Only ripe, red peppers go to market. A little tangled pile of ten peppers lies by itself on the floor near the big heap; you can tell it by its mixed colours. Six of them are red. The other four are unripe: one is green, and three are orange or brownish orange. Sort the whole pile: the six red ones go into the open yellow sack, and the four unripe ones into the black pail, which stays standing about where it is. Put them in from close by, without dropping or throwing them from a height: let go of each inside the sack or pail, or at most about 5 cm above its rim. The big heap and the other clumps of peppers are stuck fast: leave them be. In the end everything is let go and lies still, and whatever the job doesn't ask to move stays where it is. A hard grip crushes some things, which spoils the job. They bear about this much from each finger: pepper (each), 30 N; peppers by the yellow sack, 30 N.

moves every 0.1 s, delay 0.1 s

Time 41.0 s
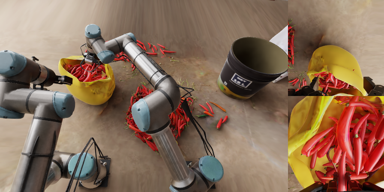C555 R422697444478595522405474519016 L406654370499588548400500500087

hold
hold
hold
hold
hold
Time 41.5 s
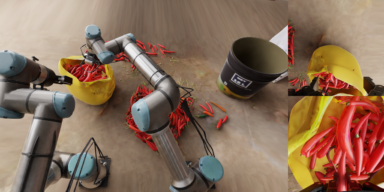C555 R422698444478595522405474519016 L406654370499588548400500500087

hold
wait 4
R501500499500500500524
R501499499500500500524
R503489499500500500524
R505478498500500500524
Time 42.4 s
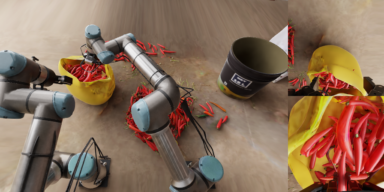C555 R422698444478595522405474519020 L406654370499588548400500500087

R527467491500500501517
R549458484
R574467475
R592478469
R604493464499501500500
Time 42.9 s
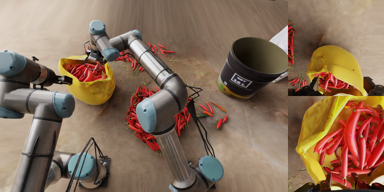C555 R432689441478595521405473519040 L406654370499588548400500500087

R611504462
R614513460498502499500
R615517460498503499500
R615520459497504498500
R615521459496505498500
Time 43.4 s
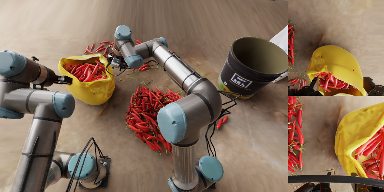C555 R465690429478596520406474521040 L406654370499588548400500500087

R615521459495506497500
R615522459495507497500
R614522459494508497500
R614523460494508497500
R614525460494509497500
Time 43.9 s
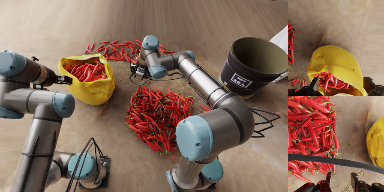C555 R500696417483597517407478528040 L406654370499588548400500500087

R614526460494509496500
R613528460494509496500
R613529459494509496500
R613530459494509496500
R612532459494508496500
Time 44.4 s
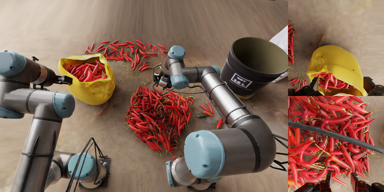C555 R534704405488598512409484538040 L406654370499588548400500500087

R612533460494508496500
R611534460494508496500
R611535460494509496500
R611535460495509495500
R611535460495509495500
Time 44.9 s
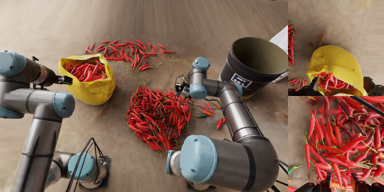C555 R568714393493599507412490547040 L406654370499588548400500500087

R611535460495509495500
R611535460496508496500
R611535460496507496500
R609535461497506497500
R608534462497504498500
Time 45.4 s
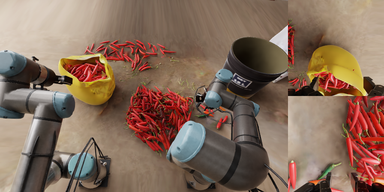C555 R602724381498600503417497555040 L406654370499588548400500500087

R597532465498503498500
R587528468
R569523474
R554518480
R535512487
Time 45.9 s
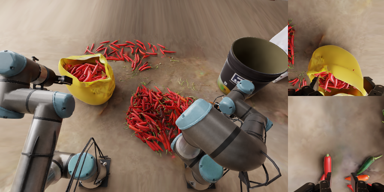C555 R629733371500600501418500558040 L406654370499588548400500500087

R521507492
R511504496
R505502498
R503501499
hold
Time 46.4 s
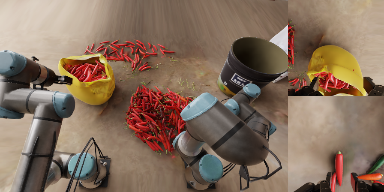C555 R636736369500600501418500558040 L406654370499588548400500500087

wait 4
R500508500
R500515500
R500532500500501500500
R499546499
R499550499
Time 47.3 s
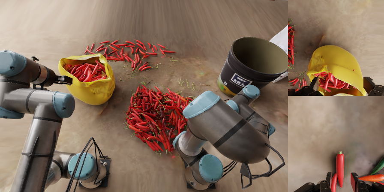C555 R637739368500600501418500558040 L406654370499588548400500500087

R499550499
R499541499
R499532499
R499522500
R499515500
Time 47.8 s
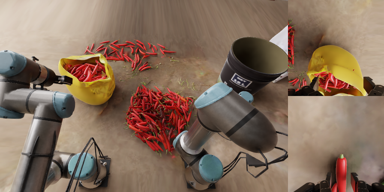C555 R637752368500600501419500558040 L406654370499588548400500500087

R499509500
R499506500
R499504500500501500480
R499503500500501500480
R499502500500500500480
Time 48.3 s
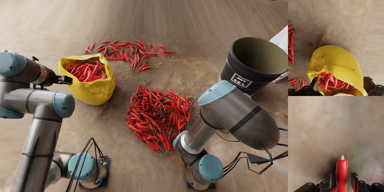C555 R637755368500600501419500558040 L406654370499588548400500500087

hold
R499495500500500500488
R499490500
R499476499
R501463500
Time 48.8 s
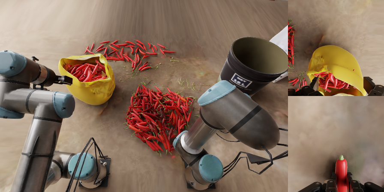C555 R636755368500600500419500559021 L406654370499588548400500500087

R501444500
R501429500
R501421500
R501417500
R500429500
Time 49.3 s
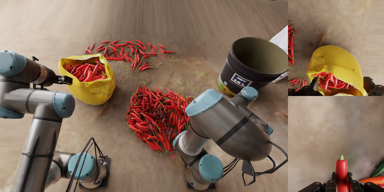C555 R637739368500600500419500559021 L406654370499588548400500500087

R500441500
R500460500
R500475500
R500486500
R500492500
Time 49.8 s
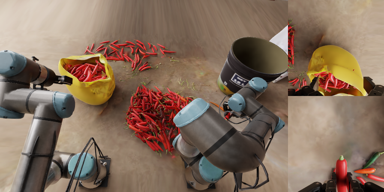C555 R636723368500600500419500559021 L406654370499588548400500500087

R500496500
hold
hold
R501502500
R501502500
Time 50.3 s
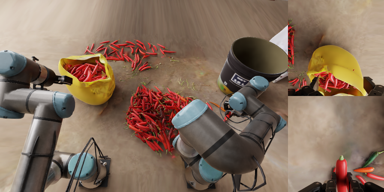C555 R636721368500600501419500559021 L406654370499588548400500500087

R501502500
R500502500
R500502500
R499502499
hold
hold
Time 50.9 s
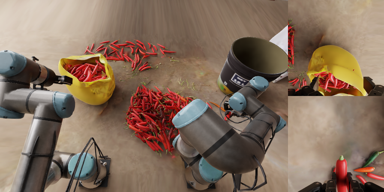C555 R637722368500600501419500559021 L406654370499588548400500500087

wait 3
R490497504
R480494507
R457489515
R436485522500499501500
R417480528501498502500
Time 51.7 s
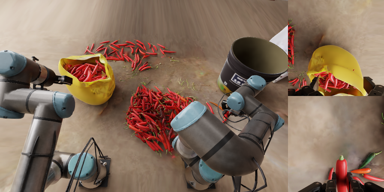C555 R632721370500600500419500559021 L406654370499588548400500500087

R405477532502497502500
R397475535503496503500
R392474536504496504500
R390474536505495505500
R388473536505494506500
